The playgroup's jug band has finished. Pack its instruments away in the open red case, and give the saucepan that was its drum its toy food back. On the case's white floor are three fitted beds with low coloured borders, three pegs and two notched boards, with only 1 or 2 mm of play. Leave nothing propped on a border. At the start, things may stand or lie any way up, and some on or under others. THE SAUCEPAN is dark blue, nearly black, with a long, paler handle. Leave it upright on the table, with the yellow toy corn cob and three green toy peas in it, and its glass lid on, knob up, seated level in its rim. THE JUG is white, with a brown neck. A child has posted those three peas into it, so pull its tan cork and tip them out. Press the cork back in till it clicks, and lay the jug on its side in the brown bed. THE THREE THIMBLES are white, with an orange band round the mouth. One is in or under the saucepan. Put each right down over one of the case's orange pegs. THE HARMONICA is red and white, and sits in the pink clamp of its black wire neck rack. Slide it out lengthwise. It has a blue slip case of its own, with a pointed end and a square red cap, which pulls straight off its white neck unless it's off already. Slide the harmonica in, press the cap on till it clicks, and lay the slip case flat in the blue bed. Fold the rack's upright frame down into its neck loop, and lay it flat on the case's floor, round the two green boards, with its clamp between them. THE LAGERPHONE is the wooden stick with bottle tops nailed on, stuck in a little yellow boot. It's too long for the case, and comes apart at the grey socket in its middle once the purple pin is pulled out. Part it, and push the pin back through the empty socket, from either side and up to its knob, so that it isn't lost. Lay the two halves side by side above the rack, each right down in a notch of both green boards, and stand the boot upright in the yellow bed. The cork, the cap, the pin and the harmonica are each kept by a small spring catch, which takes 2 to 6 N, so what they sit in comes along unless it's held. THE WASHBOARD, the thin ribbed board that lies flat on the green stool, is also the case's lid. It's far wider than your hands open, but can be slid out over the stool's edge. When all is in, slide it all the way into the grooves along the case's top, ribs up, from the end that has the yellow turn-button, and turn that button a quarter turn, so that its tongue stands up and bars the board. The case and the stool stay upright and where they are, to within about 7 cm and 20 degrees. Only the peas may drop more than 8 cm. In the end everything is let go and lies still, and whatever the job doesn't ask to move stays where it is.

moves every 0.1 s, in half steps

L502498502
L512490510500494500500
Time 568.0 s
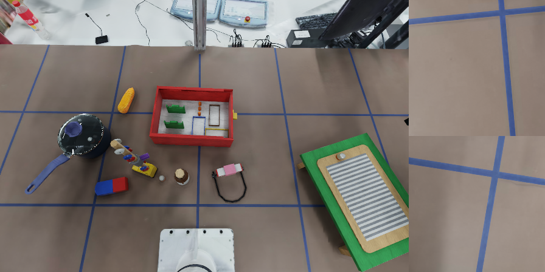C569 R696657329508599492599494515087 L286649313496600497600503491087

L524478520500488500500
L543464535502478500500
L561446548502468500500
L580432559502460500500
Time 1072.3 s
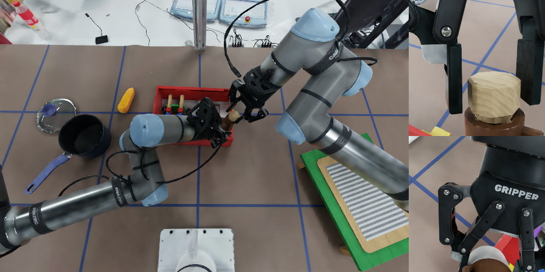C569 R526640324460590482439488578043 L522656321569565532542500409054

hold
R500498500500500502460
R500498500500500502460
R498498500500500502460
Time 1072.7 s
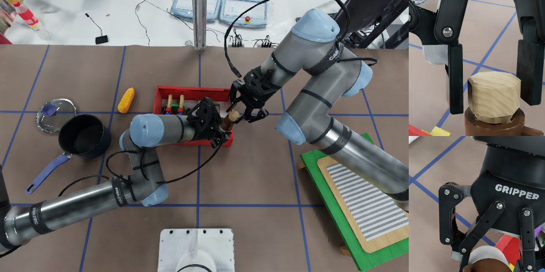C569 R526640324459590482439488578038 L522656321569565532542500409054

hold
R500498502500500500467
R500500502500500500469
R500500502500500500469
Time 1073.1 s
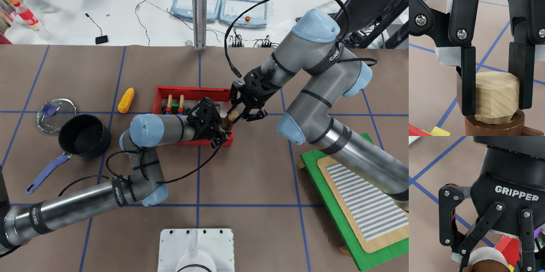C569 R526640323459589482439488578030 L522656321569565532542500409054

R502500502500500500469
R504502499
hold
R504502499
R504502499
R504504499
R502504500
R500506500
R498506498
R498508498
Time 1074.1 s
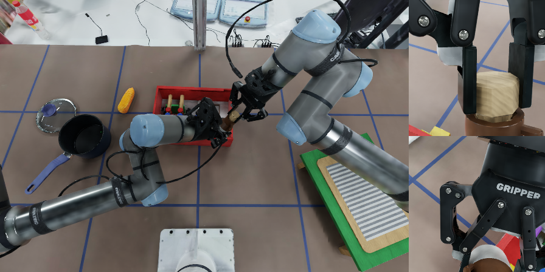C569 R527640323459589482439488578030 L522656321569565532542500409054

R496508499
R495508497
R495508497
R495506497
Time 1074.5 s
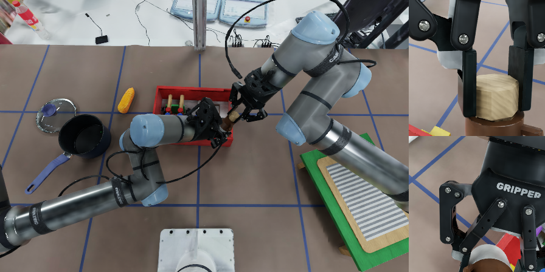C569 R526641323459589482439488578030 L522656321569565532542500409054

R496506499
R498504498
R498504498
R498504498
R498504498
R498502498
R498502498
R498502498
R498502498
R498502498
R498502498
R498502498
R498502498500500498514
R498502498500500498513
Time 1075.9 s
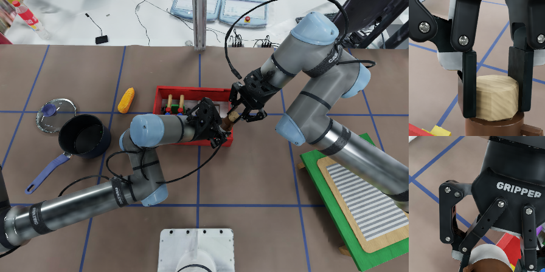C569 R526641324459589482439488579030 L522656321569565532542500409054

R498502498500500498513
R498500498500500500513
R502490500500500500513
R506476501 L498504500
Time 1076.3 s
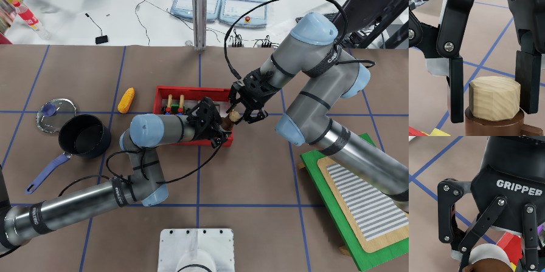C569 R526641323460590482439488579043 L522656321569565532542500409054

R513466504 L498504500
R516462507 L498504500
R518460509 L498504500
R518458509
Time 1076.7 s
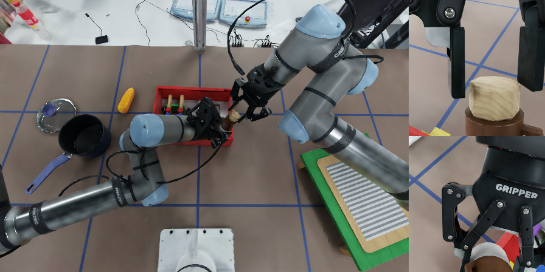C569 R528638324459590482439488579043 L522656321569565532542500409054

R520456509
R518456509
R514464508
R509474505
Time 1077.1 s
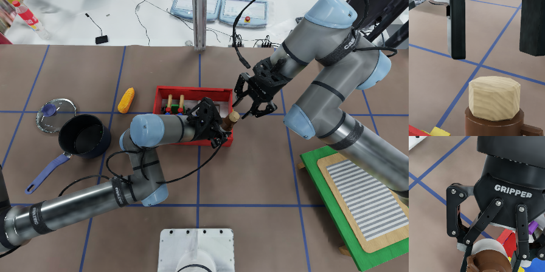C569 R530634325460590482439488579043 L522656321569565532542500409054

R505484503
R500490502
R500492502
R498494502
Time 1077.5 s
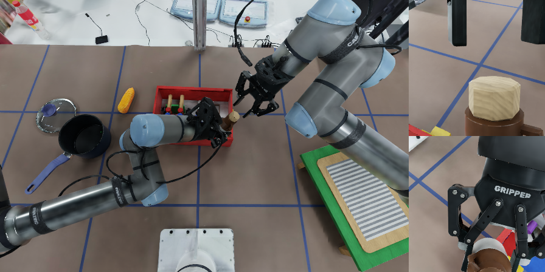C569 R531632325460590482439488579043 L522656321569565532542500409054

R498494502
hold
hold
hold
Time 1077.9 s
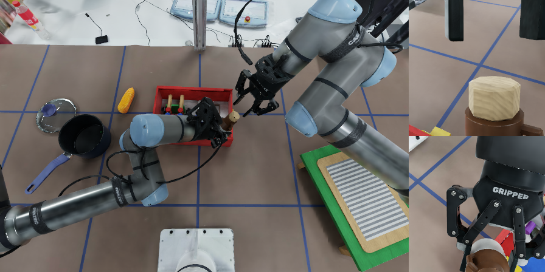C569 R531631325459590482439488579043 L522656321569565532542500409054

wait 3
R512506500500504498500
R543514504497512494500
R593528508494528489500
R652542511489546484500
R713552509486564476500
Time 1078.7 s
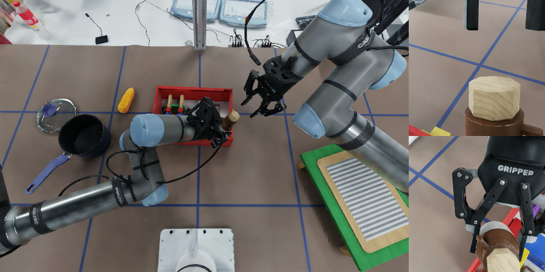C569 R540634326461591484447492584043 L522656321569565532542500409054

R768558499481582473500
R723544495486568476500
R757542481483580475500
R783538460483592473500
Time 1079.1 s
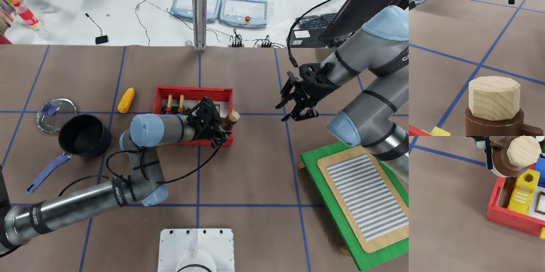C569 R569640326467594489475503597043 L522656321569565532542500409054

R731528463486576478500
R764524441483590475500
R783516413483602475500
R728510425486582478500
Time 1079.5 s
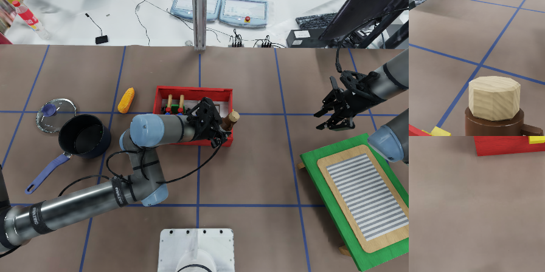C569 R596643321473596493507509599043 L522656321569565532542500409054

R748504399486594476500
R752494374484602477500
R698494394487584482500
R707486372486592480500
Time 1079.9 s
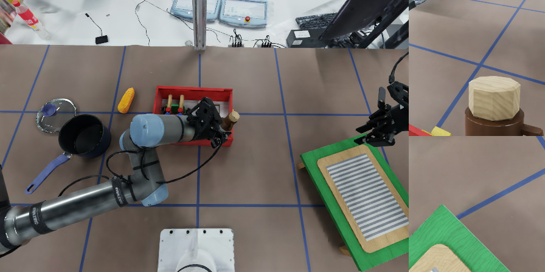C569 R629643307481598497550513586043 L522656321569565532542500409054

R698480357488596480500
R695474339488602480500
R680470334489602482500
R652470341489592484500
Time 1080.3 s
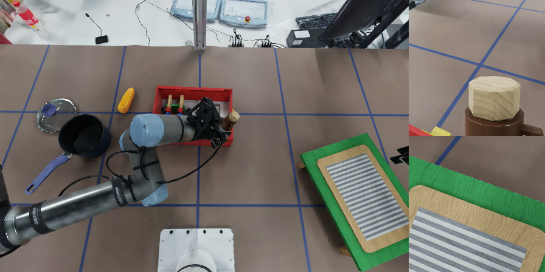C569 R653640290488599498581511558043 L522656321569565532542500409054

R620472363492578487500
R583478396494558489500
R553486432497538492500
R529492460497522496500
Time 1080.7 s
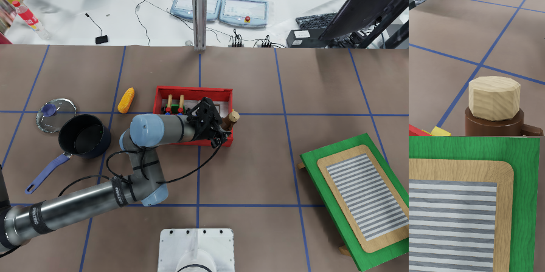C569 R664638276492600498593508534043 L522656321569565532542500409054

R515496479498510498500
R508498490
R503500493
R501500496
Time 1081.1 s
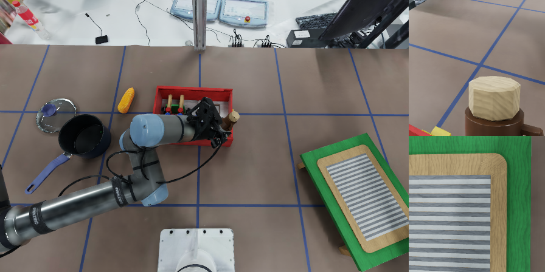C569 R665637274492600498595508532043 L522656321569565532542500409054

hold
hold
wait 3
L500502502502502502490
L502510510510508510490
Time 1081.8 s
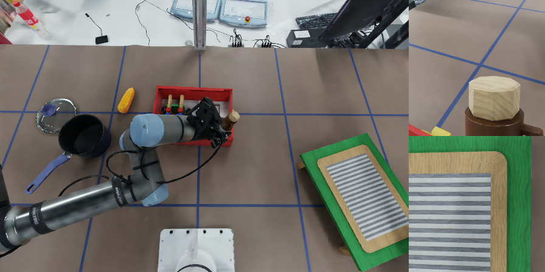C569 R666637274492600497595508531043 L522656321569565532542500409054

L504520520520518521490
L504530532530530531490
L506538544538540540490
L504540548541548546490
